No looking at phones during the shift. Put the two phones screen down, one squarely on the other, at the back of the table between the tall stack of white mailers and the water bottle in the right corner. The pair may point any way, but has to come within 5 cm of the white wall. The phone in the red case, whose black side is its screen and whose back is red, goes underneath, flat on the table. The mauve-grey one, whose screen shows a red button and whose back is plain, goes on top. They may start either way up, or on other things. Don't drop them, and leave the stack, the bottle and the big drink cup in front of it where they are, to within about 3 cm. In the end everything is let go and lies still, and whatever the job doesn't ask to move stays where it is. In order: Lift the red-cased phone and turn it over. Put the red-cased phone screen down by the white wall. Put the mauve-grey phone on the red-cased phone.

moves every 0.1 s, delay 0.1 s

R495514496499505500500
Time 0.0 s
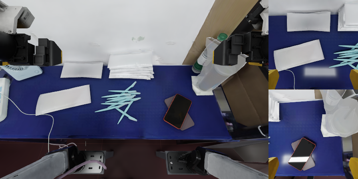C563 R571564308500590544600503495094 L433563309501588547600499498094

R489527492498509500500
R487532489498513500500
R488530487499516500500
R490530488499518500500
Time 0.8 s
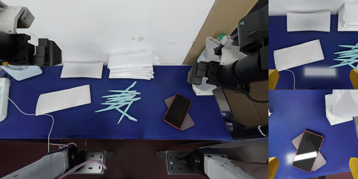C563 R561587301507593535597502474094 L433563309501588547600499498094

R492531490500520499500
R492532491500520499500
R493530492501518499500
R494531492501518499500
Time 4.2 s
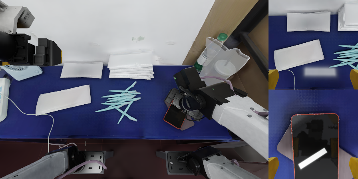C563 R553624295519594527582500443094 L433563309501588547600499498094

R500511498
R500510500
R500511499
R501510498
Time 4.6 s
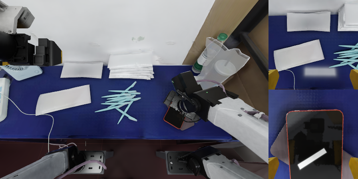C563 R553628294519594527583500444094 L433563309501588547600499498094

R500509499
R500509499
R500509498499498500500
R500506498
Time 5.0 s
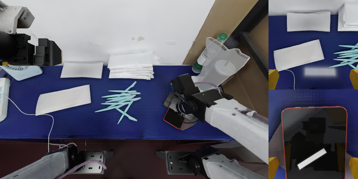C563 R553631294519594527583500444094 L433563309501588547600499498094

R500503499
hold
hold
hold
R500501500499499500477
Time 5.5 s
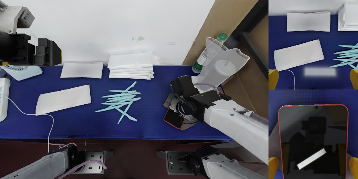C563 R553632294519594527583499444094 L433563309501588547600499498094

R500501500500499500477
R499500500500499500488
R499501500500499500488
R499500500500499500488
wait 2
R498486505507500503490 L508505509503497493500
R495472510515500506490 L517509517506495485500
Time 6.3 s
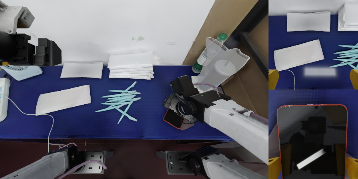C563 R553632294519594527583499444084 L433563310501588547600499499094

R490464514520501511490 L525512521507493478500
R486463516521502514490 L532511520507492474500
R482472513517503518490 L535508517507492472500
R479477510514504521490 L537506514506492470500
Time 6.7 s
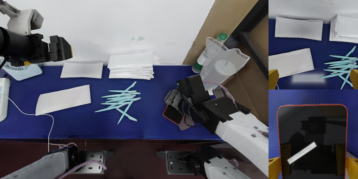C563 R550621298509588547582520446084 L439570318514583554598480505094

R474481508512504524490 L537505511505493469500
R471483508511504526490 L538504509504494469500
R470484507509504528490 L538504506502495468500
R469484507508503529490 L538503504501496468500
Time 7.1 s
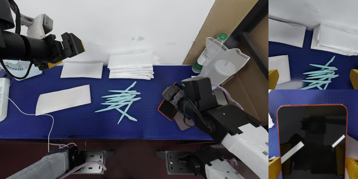C563 R544617301493581558573544447084 L448575324532574560588454510094

R468482507508502530490 L538503500500497468500
R467481506507501531490 L539503497498499468500
R466481505506499531490 L539502493496500468500
R466481505505497531490 L538501491495501468500
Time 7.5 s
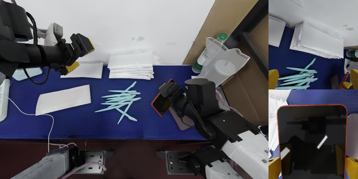C563 R536614304474571566557566451084 L458579326549562561571431513094

R465480505505496531490 L537501487494503468500
R465479504504495531490 L537501484493504468500
R465480503502493531490 L536501480491506469500
R464482502501491530490 L536502476489507470500
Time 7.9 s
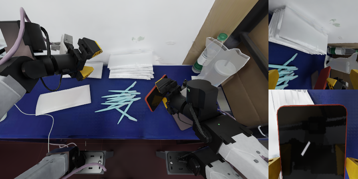C563 R527609307454554570536584459084 L467583324566548558549414515094

R463482501500489530490 L534501473488508471500
R463482500499488529490 L533501470487510472500
R464482500498486528490 L532501467486511473500
R463482499497484527490 L532501465485512475500
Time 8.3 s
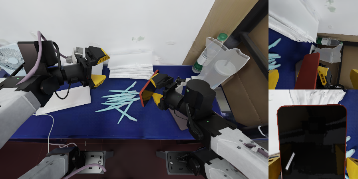C563 R517604311437535569515593466084 L476587318580535549527406521094

R466480497497484524490 L532500465485511478500
R470480494496485520490 L529499468487510481500
R476479494496487516490 L524498473488508485500
R481476496498489512490 L520497480490506490500
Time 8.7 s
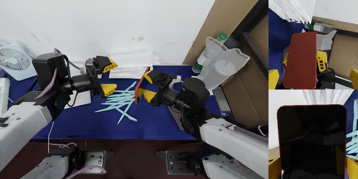C563 R509602312424522561500594465084 L485588309589524539512405529094

R485472498500491509490 L517496486493504493500
R487467501503493508490 L514494490497503495500
R488465503504494507490 L511495492497501497500
R490465503505494507490 L509496494
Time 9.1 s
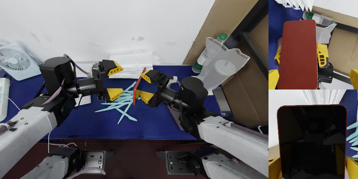C563 R507600311420521557496592461084 L490588306592521534509406534094

R490464502506494506490 L508496495
R491463502506494506490 L507496496
R491463502507495506490 L507496497
R492465502507495506490 L505496497
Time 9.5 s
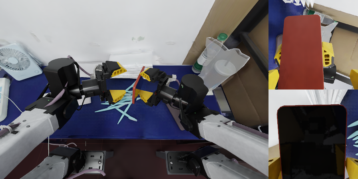C563 R506598311419520555495592460084 L493588305592521533509407535094

R493467502507496505490 L502496498
R493469502507496505490 L501496498
R494469502507496505490 L501495498
R494470502507496504490 L501495498
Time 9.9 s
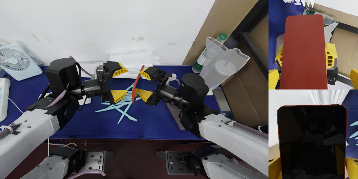C563 R506597311419519555495591460084 L493589305591522534509407536094

R494470502507496504490 L501495497
R494470502507496504490 L501495497
R494470502507496504490 L501495497
R494470502507496504490 L501495497
R494470502507496504490 L501495497
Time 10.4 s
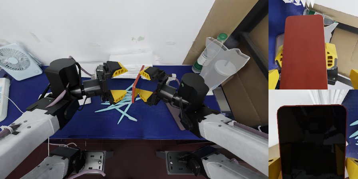C563 R506597311419520555495591459084 L493588305591522534508407536094

R494470502508496504490 L501496498
R494470502508496504490 L501498499
R494470502508496504490
R494470502507496504490
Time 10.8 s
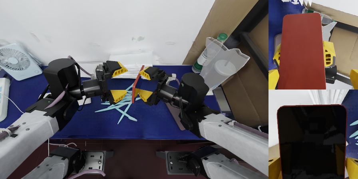C563 R506597311419520555495591459084 L493587305592521534508407535094

R494470502507496504490
R500500500500500500490
hold
hold
R499496500
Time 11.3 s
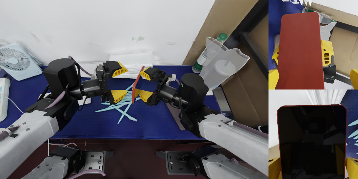C563 R506599311419521555495591458084 L493588305592521534508407535094

R498493501
R498493500
R498493501 L504508500498502498500
R498493501 L509516500496504497500
R498493500 L508518499493504497500
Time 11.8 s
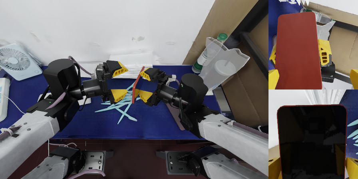C563 R506599311419521555495591458084 L494588305592518534507405532094

R498493501 L510520497490504498500
R498493500 L511515497493504497500
R498493500 L512515497493504497500
R498493501 L510515497492503498500
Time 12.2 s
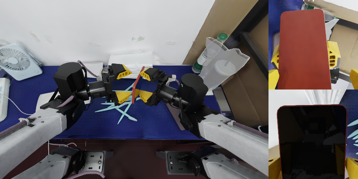C563 R506599311419521555495591458084 L498592305594516530505407536094

R498493500 L509511497493502499500
R498493500 L509508497495501500500
R498493500 L508507499496500500500
R498493500 L508508500496499500500
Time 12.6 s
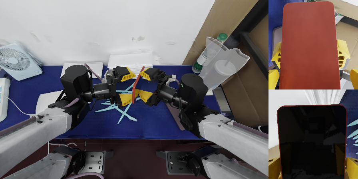C563 R506599311419521555495591458084 L501593303595516526505408539094

R498493500 L507508501496499500500
R497493499 L506508500496500500500
R497493499 L502507503497499501500
R498493499 L500507503497499501500
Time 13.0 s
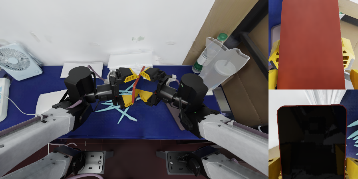C563 R506599312420521555495591458084 L503594302595515526504408539094

R498493500 L500506503497499501500
R498493500 L500506502497499501500
R498494500 L500506502
R498493500 L500506502
R498494500 L500506502
R498493500 L500506502
R498494500 L500506502
R498493500 L500505502
R498494500 L500504502
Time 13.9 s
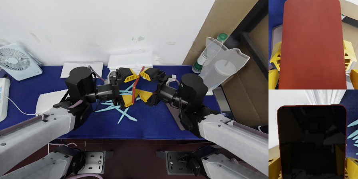C563 R506599311419521555495591458084 L503595303595516526504409541094

R498493500 L500502501
R498494500
R498493500
R498493500
R498493500 L500500500500500500477
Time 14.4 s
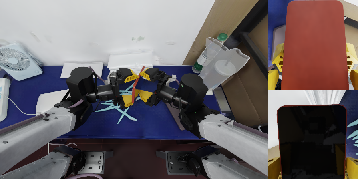C563 R506599311419521555495591458084 L503596303595517526505409542094

R498493500 L500499500500500500477
R498493501 L500500500500500500487
R498493501 L500500500500500500487
R498493501 L500500500500500500487
R498493501
R498493501
R498493500502499501514
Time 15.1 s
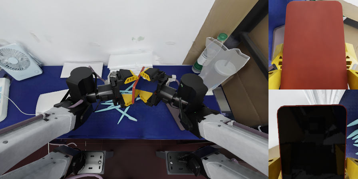C563 R506599311419522555495590458084 L503596303595517527505409542084

R498493500502499501511
R499493500502499501508
R499496501 L500498500
R499496501 L500498500
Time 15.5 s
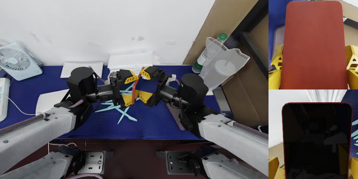C563 R506598311419521555495591459094 L503596303595517527505410542084

R499496501 L500498500
R519494495501499499500 L495498501
R538493488501498497500 L489499503
R547491484503496491500 L490498502
R542495481505493487500 L494496501503502499490
R534493482508489482500 L498495498504503499490
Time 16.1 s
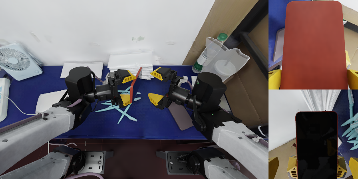C563 R520598306421530553501587451094 L501597304594518528504411545084

R532488484512487478500 L499495498504503499490
R533487485516485474500 L499495499504502500490
R536487487519483471500 L498495499503502500490
R540490487519482467500 L522501500504499509490
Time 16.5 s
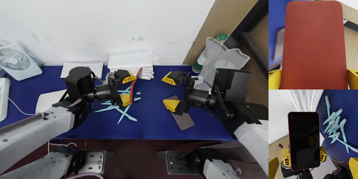C563 R531595299424548544523583450094 L501598303594519527505411546084

R543494488519481463500 L546504501506495518490
R549498487518480459500 L563501506512493525490
R553501486515480457500 L565493520519490528490
R556504484512480456500 L562495528522488531490
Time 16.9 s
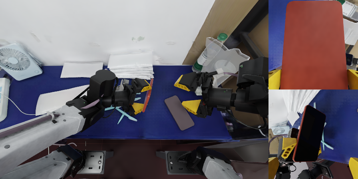C563 R544591293436566540556575465094 L519606297587544522530418548084

R558505481509480455500 L560497528522489533490
R559506478506481455500 L556496530523492533490
R560505476503482455500 L555492531524496532490
R559503473502483456500 L548490536524500531490
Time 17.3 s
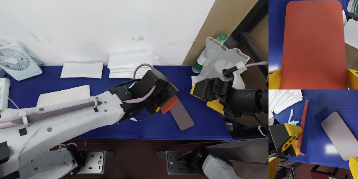C563 R560590288463584540586547482094 L538613298561573529562432539084

R559501471500483456500 L542490538524503531490
R549502473498485463500 L531491545523506531490
R539503477496487470500 L524493550523508530490
R525504484495491481500 L516494557522511530490
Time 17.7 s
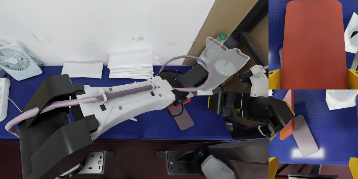C563 R575589282492591541599511495094 L549617306533587536587457525084

R514504489495495489500 L510495560522513531490
R507505492495497495500 L505499559521514529490
R505504493496499497500 L501502559520513527490
R504504494497500498500 L496507553517510523490
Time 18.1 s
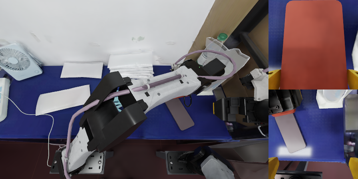C563 R577589281497592540600503500094 L553622319511589545599484507084

R504504494497501499500 L496511547515508519490
R504504494497501499500 L495516536512506513490
R503505495496501500500 L496520529510504509490
R503505495496501500500 L497515522508502505490
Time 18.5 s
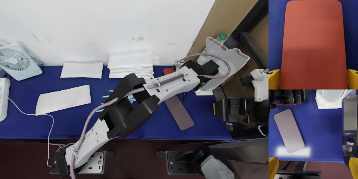C563 R578589280498592540600502501094 L554631328503585552600498498084

R503505495496501500500 L493514516506500505490
R503505495496501500500 L491510512504499504490
R503505495496502500500 L491509510503499504490
R503505495496501500500 L491508509502499504490
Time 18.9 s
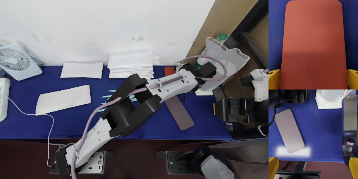C563 R578589280498592540600502501094 L554633330503583555600499496084

R503505495496501500500 L492507508501499504490
R503505495496501500500 L492507508501499503490
R503505495496501500500 L492507508501499503490
R503505495496502500500 L492507508501499503490
R502504495497502500500 L492507508501499503490
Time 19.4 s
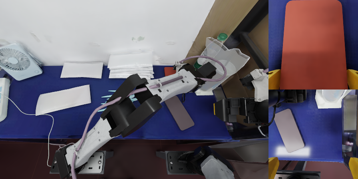C563 R578589280499592540600501501094 L554633330503583556600499496084

R501503496 L492507508501499503490
R500503496 L492507508501499503490
R500503497 L492507508501499503490
R500504497 L492507507501499503490
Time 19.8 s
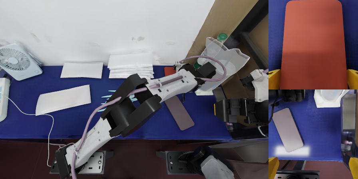C563 R578589280500592539600500500094 L554633331503583556600499496084

R500504497 L494506504500499503490
R500504497 L495506502
R500504497 L497505501
R500504497 L497505500
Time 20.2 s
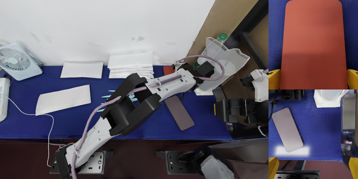C563 R578589280500592539600500500094 L553633332502582557600500497084

R500503497 L497505500
R499503497 L497505500
R499503498 L497505500
R499503498 L497505500
R499503498 L497505500
R499502498 L497505500
R498502498 L498505500
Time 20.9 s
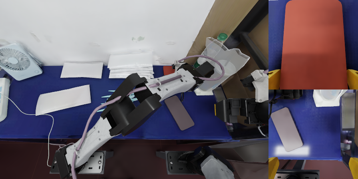C563 R579589279500592539600500499094 L553633332501582557600501497084

R498502498 L499504500
R498502498 L499504500
R499502499 L500504500
R499503499 L500504500
R499502499 L500503500
R499502499 L500503500
R499502499 L500504499
R499502499 L500503499
R499502499 L500503499
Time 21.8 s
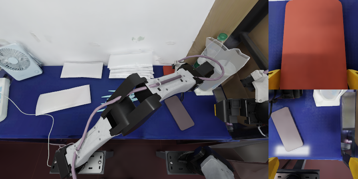C563 R579589279500592538600500499094 L552633333501582557600501497084

R499502499 L500504499
R499502499 L500503499499500500514
R499502499 L500504499499500500510
R499502499 L500503499499500500508
R499502499 L501503498
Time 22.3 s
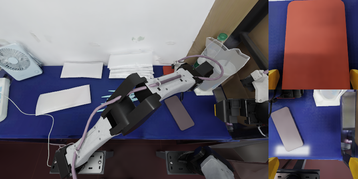C563 R579589279500592538600500499094 L552634333500582557600502498093

R499502499 L501503498
L502503498
L502503498
L502503498
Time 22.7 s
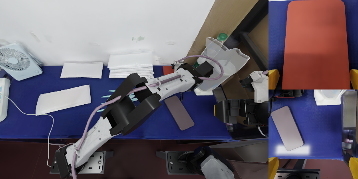C563 R578590279499593538600501499094 L552634333500582557600502498093

L502488498501501497500
L502473498502501495500
L501459498503501493500
R489509505501495501500 L493451495503501493500
R477518509503489501500 L488442493503501492500
R469523513504486501500 L486435492504500491500
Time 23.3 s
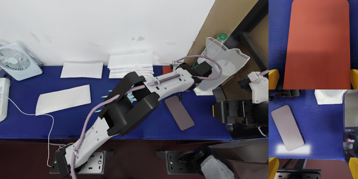C563 R576593280497593537600502504094 L548632331499583555600503497093

R476514510505490500500 L493439495505500490500
R476515511504491501500 L488445492504501491500
R474519513505489501500 L480452487502501493500
R469525513504487501500 L473453484501501494500
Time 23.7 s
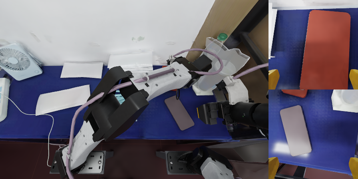C563 R567600284491591541598501518094 L541623329499583555600502498093

R478517508503492501500 L484454490503501493500
R481517507503493501500 L483455488502501493500
R481519509504493501500 L477459484501502495500
R477525509503491501500 L468461481499502496500
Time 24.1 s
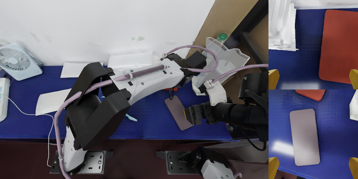C563 R559608286486589543595501530094 L532617326499584554600502499093

R482519506502493501500 L476461485501501495500
R489518504502496500500 L476461485501501494500
R494519504 L473464482500502495500
R496523503 L467464480499502496500
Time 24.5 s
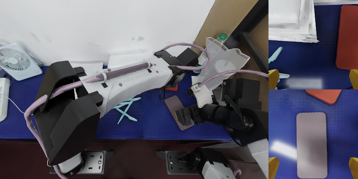C563 R555615288483588543593501536094 L521612321497586550600504499093

R497518502 L476465485501502494500
R498508501 L476466485501502494500
R499501502 L472469482500502495500
R499499503 L466469479499502496500
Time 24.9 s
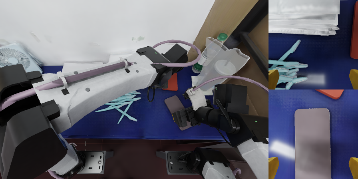C563 R554620288483589543594501535094 L511608317496588547600505499093

R499498503 L475469484501502495500
R499498503 L476470484501502494500
R499498504 L472472482500502495500
R499498503 L465473479499502496500
